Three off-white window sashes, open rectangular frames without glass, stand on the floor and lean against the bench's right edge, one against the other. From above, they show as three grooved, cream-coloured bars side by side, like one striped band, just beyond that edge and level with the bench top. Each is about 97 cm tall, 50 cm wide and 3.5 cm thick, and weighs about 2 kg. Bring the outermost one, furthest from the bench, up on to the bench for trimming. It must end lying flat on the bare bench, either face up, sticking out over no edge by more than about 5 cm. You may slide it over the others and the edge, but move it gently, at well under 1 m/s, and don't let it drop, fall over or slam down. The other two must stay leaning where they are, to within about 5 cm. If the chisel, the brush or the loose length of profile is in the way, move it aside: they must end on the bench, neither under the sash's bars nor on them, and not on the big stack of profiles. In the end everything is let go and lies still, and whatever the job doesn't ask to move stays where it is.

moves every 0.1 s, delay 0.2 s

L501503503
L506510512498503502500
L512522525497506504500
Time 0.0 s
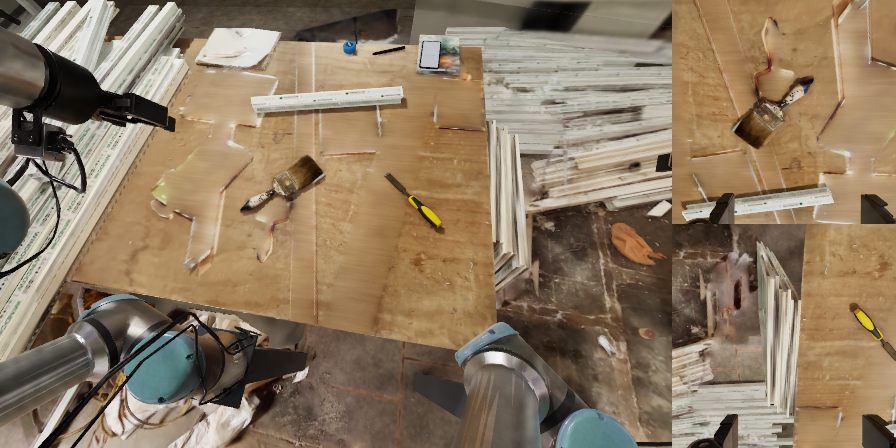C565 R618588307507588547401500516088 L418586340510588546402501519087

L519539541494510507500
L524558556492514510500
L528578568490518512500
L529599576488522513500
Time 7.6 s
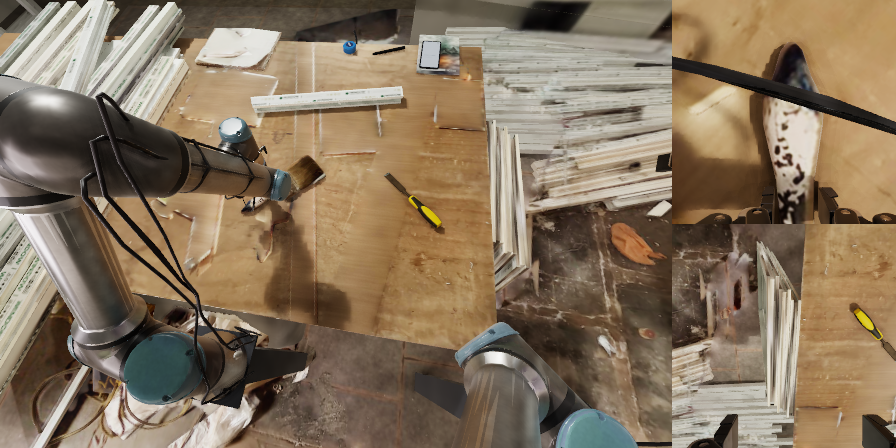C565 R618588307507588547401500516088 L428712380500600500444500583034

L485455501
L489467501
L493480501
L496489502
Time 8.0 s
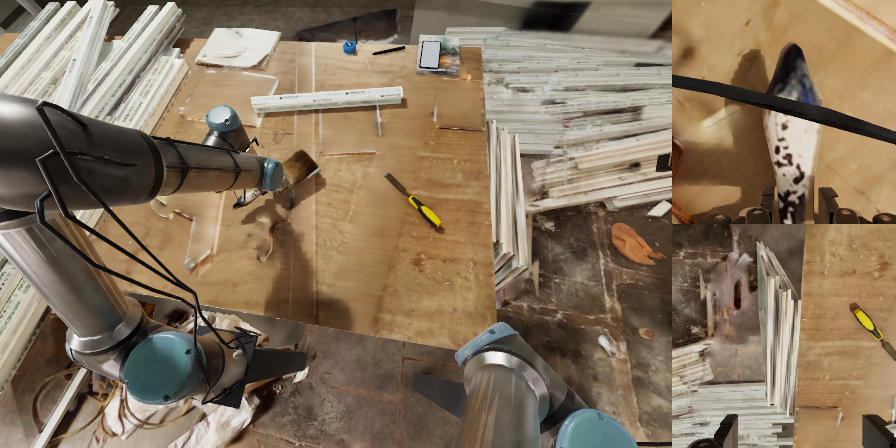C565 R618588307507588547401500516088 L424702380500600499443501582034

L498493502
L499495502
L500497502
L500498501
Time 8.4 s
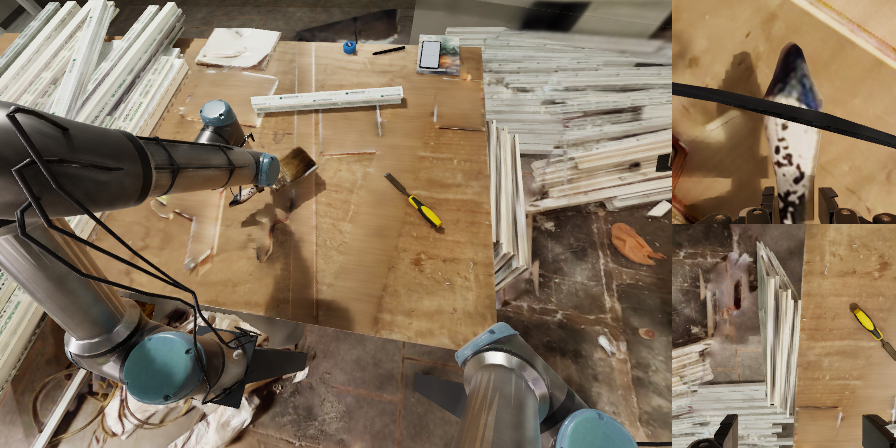C565 R618588307507588547401500516088 L423698380500600499443501582034

hold
hold
hold
hold
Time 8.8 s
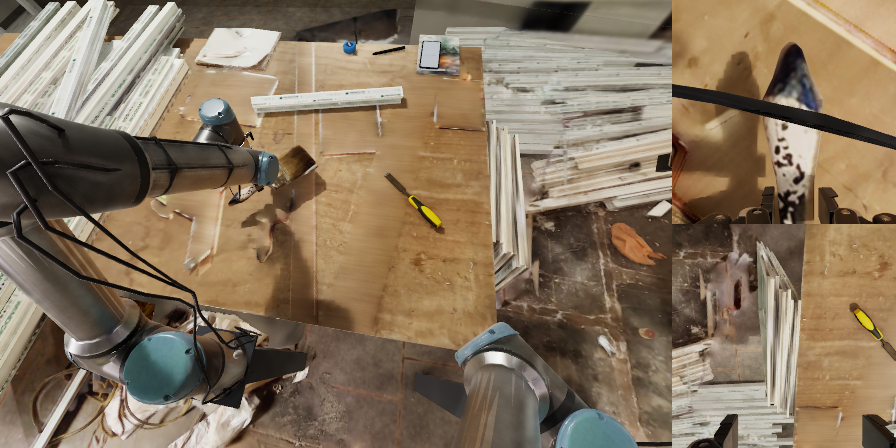C565 R618588307507588547401500516088 L423697380500600500443500582034

L491502503500498500490
L465504511500492500490
L426508520500484500490
L381514526500475500490
L394513521500478500490
L363516516500472500490
L395513509499479500490
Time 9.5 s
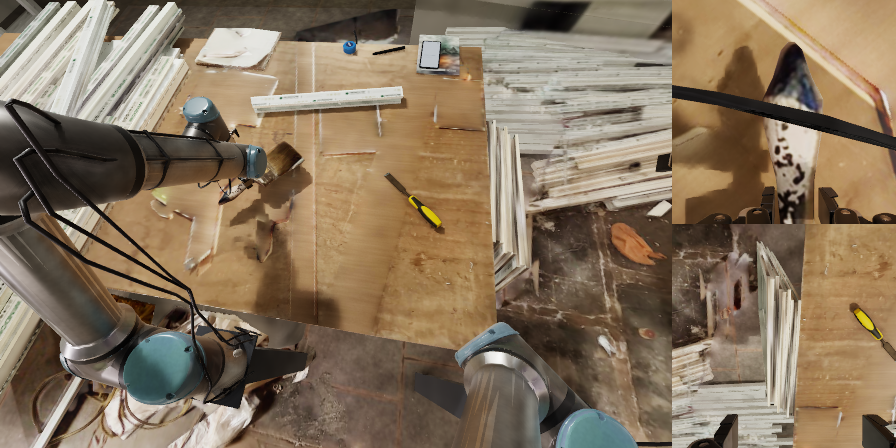C565 R618588307507588547401500516088 L408699385500600500434500575034

L366516501499473500490
L397513497499479500490
L370516487500474500490
L400513487500480500490
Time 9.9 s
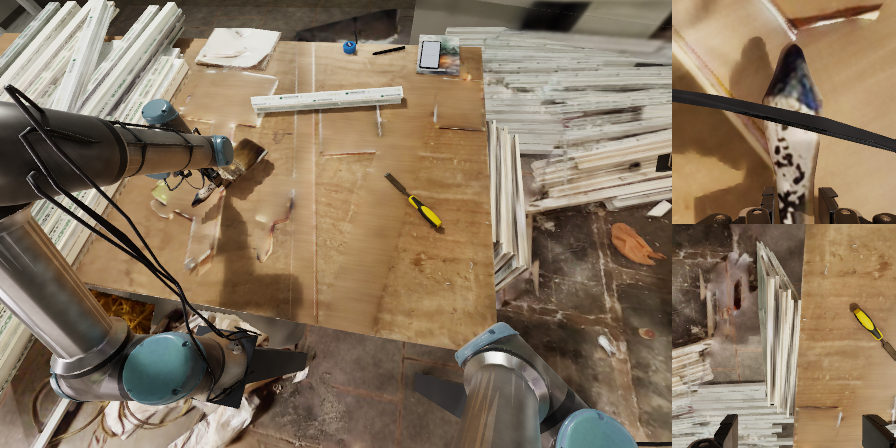C565 R618588307507588547401500516088 L379702388500600500420500560034

L383516478500477500490
L382516471500477500490
L396515471499480500490
L424512476499485500490
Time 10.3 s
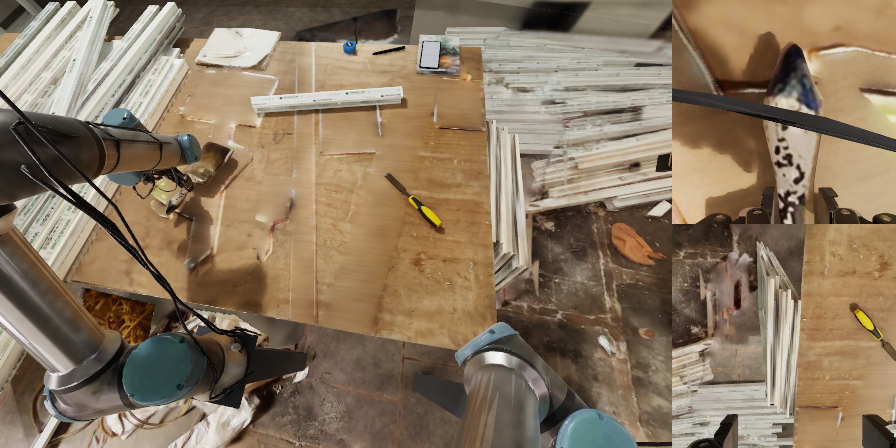C565 R618588307507588547401500516088 L352705385500600501410500544034

L453508484499491500490
L475505490499495500490
L488503495
L495503497
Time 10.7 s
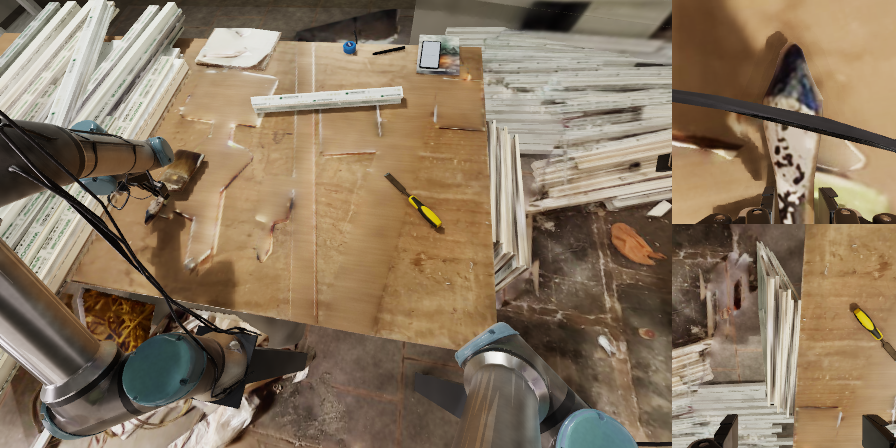C565 R618588307507588547401500516088 L332707380500600500405500532034

L498502498
L499502499
hold
hold
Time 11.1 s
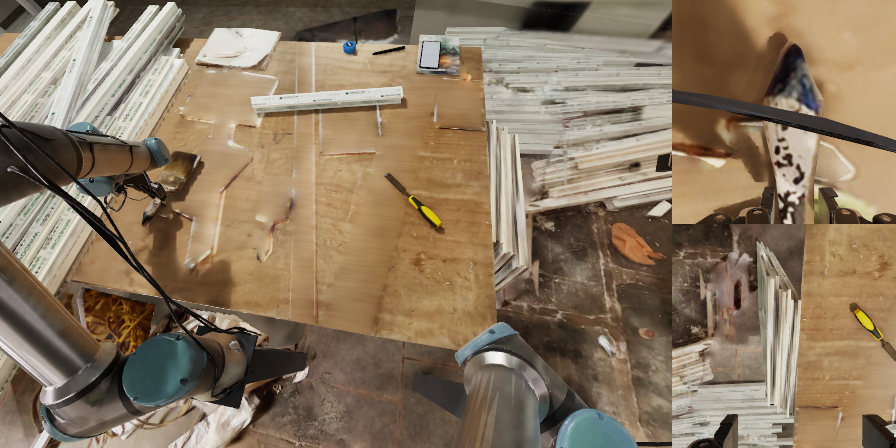C565 R618588307507588547401500516088 L329708379500600500405500530034

hold
L501501500
L501502500
L501502500
L501503500
L501504500
L501504500
L501505500
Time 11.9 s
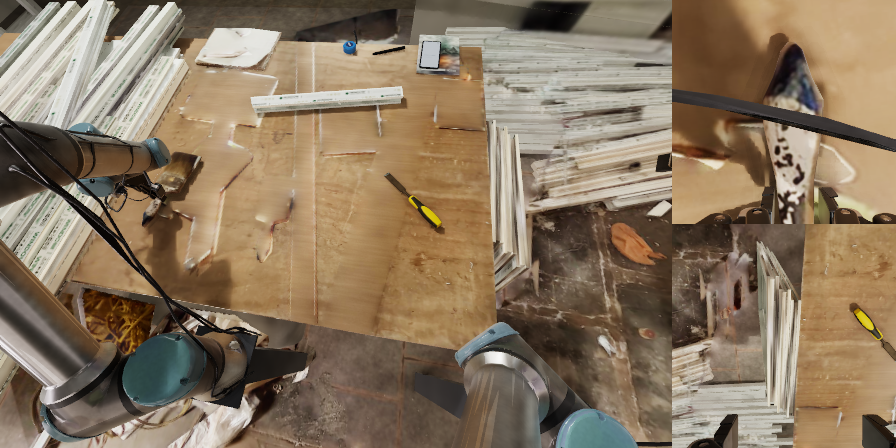C565 R618588307507588547401500516088 L329709379500600500405500530034

L501505500
L501505500
L501504500
L501504500
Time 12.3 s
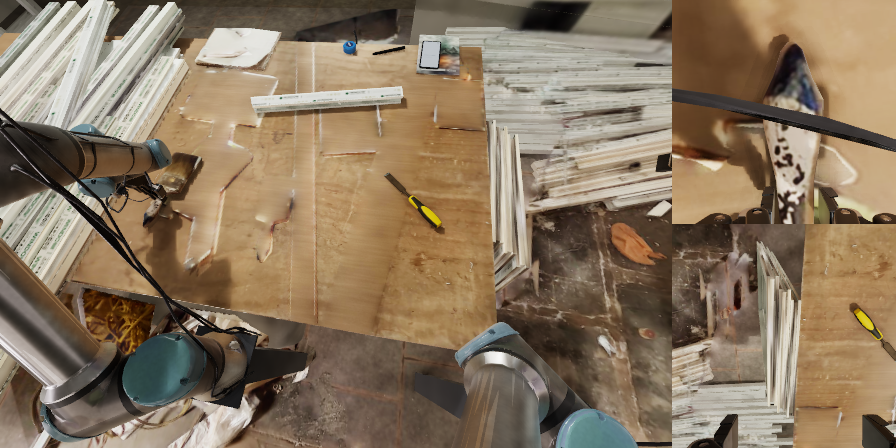C565 R618588307507588547401500516088 L329710379500600500405500530034

L501504500
L501504500
L501505500
L501505500
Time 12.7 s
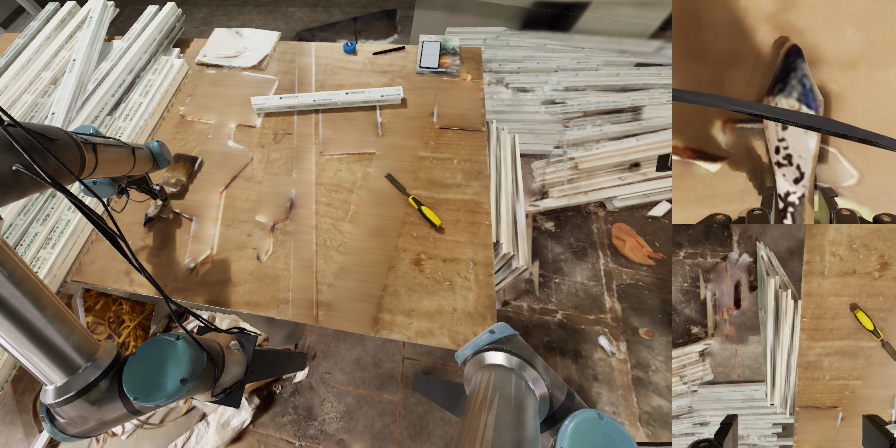C565 R618588307507588547401500516088 L329711379500600500405500530034

L501505500
L501505500
L501504499
L501503499
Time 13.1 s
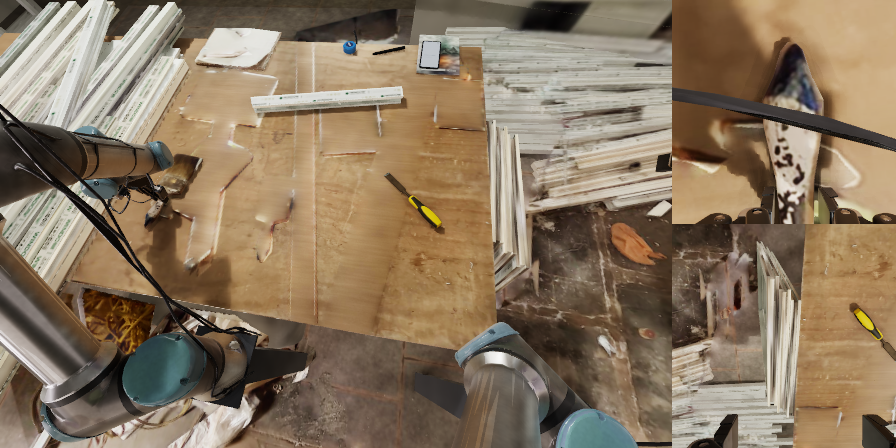C565 R618588307507588547401500516088 L329712379500600500405500530034

L501502499
hold
hold
hold
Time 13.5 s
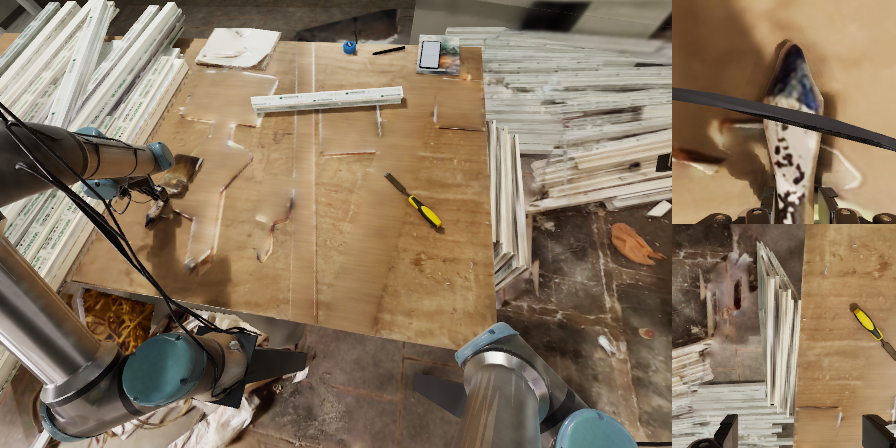C565 R618588307507588547401500516088 L329712379500600500405500530034

hold
L501500500501501500521
L501500500501501500521
L501500500501501500521
L501500500500501500521
L501500500500500500521
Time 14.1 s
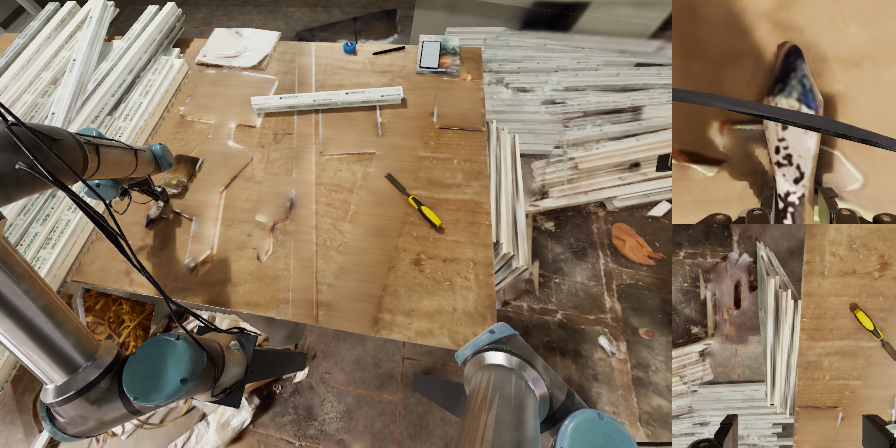C565 R618588307507588547401500516088 L329713379500600500405500530034

L500499501500500500508
hold
hold
hold
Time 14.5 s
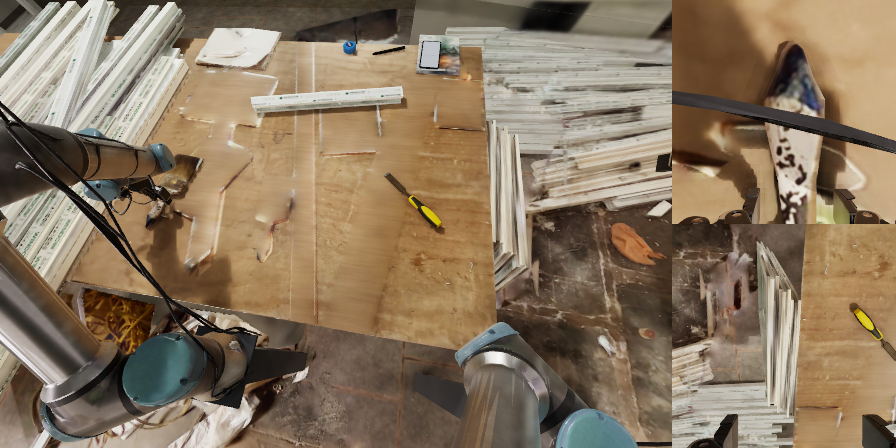C565 R618588307507588547401500516088 L330713379500600500405500531055

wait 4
L499476500500500500532
L499452500500500500532
L499429500500500500532
L499414500500500500532
L499431499500500500525
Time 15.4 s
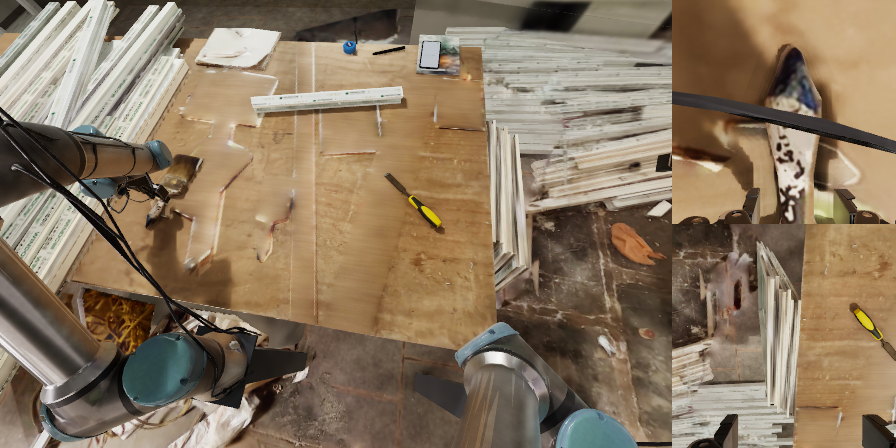C565 R618588307507588547401500516088 L330708379500600500405500531058

L500451499500500500511
L500472499
L500486499
L500493499
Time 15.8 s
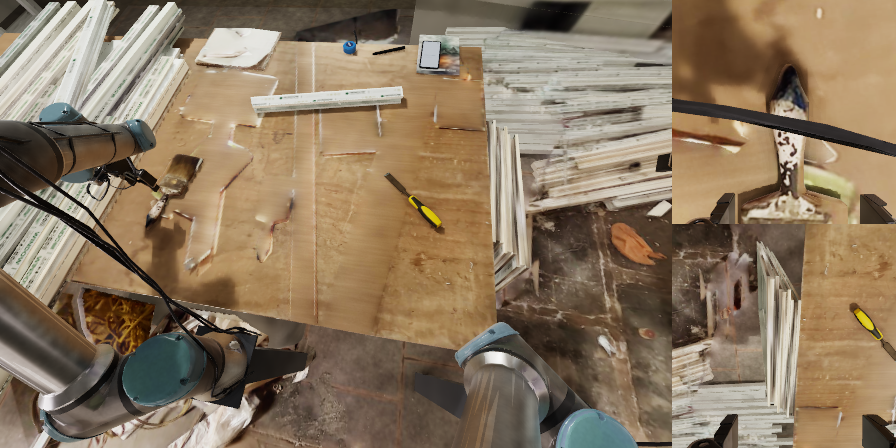C565 R618588307507588547401500516088 L329691379500600500405500531087

L500497499
L499498500
hold
hold
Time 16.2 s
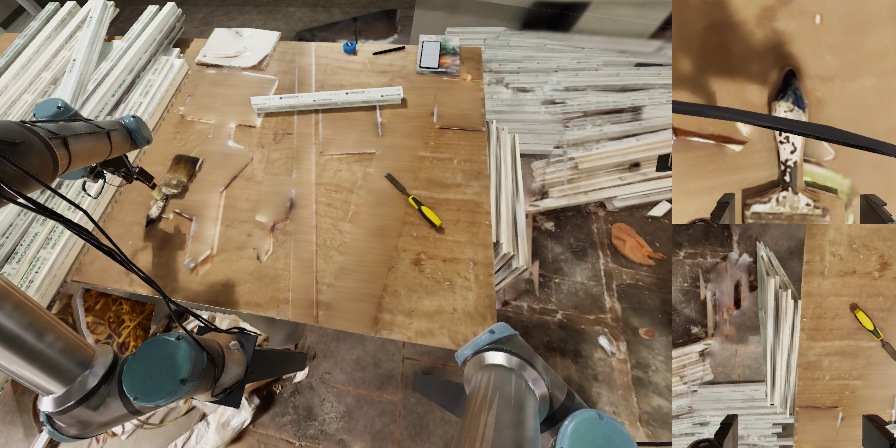C565 R618588307507588547401500516088 L330689379500600500405500531087

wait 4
R501502503
R503507510498497500500
R505517522496495501500
R506530536494491502500
R505544552492487502500
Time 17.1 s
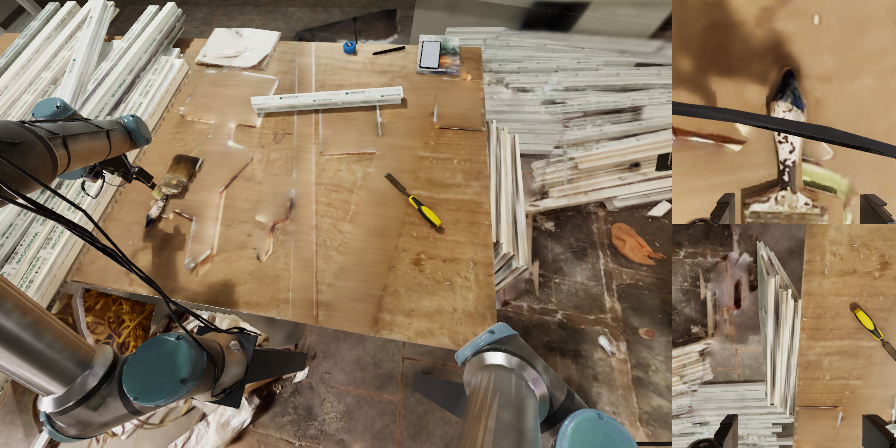C565 R618588308507588546401500515088 L329689379500600500405500531087

R501560568489484502500
R492578581487480501500
R478597592485478501500
R478580573488482500500
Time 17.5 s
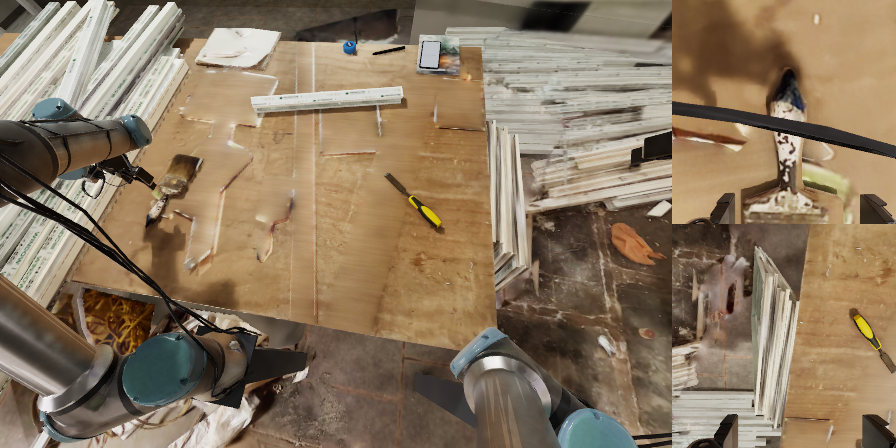C565 R619598319501591541400499505088 L329689379500600500405500531087

R464594575487481499500
R449608575487479498500
R456589559489483498500
R440606560488481497500
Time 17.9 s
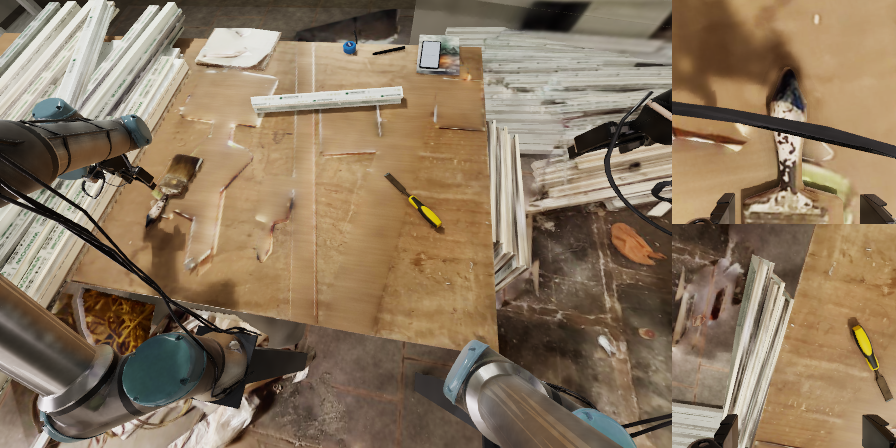C565 R614619338495595530401498489088 L329689379500600500405500531087

R453580542491486498500
R437598541490483497500
R423615537489481496500
R435595528491484496500
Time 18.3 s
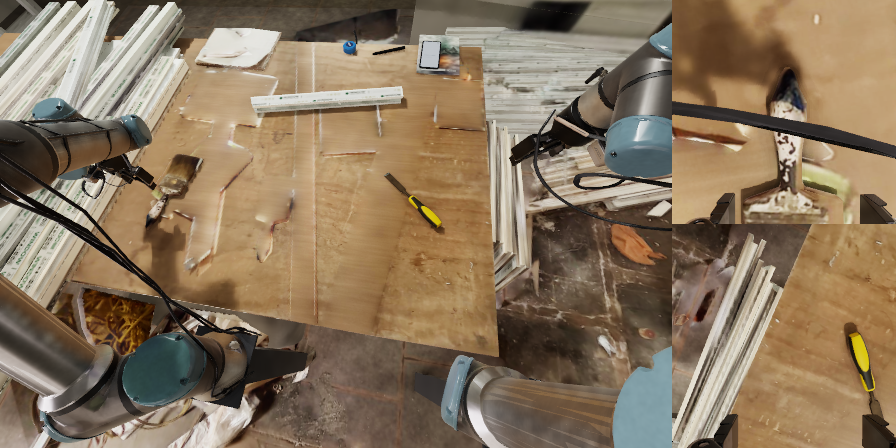C565 R602642353493598520403498475088 L329689379500600500405500531087

R424608523490483495500
R419612514490482494500
R435589508493486495500
R432592501493486495500
